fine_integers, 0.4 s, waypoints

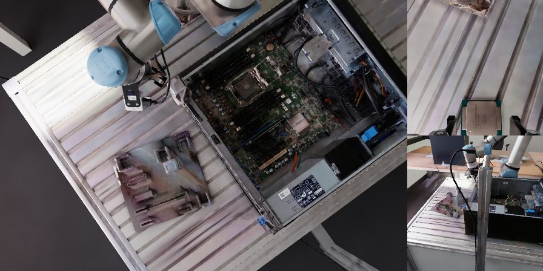R 131 -218 44, -9 23 -97, 93 38 0, 58. Camera 417 -251 1092, -6 4 -100, 58 82 0
13116,-21774,4408,-16345,-24259,-2056,5824

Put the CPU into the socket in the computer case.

12748,-20933,1561,-16463,-24241,-2067,5883
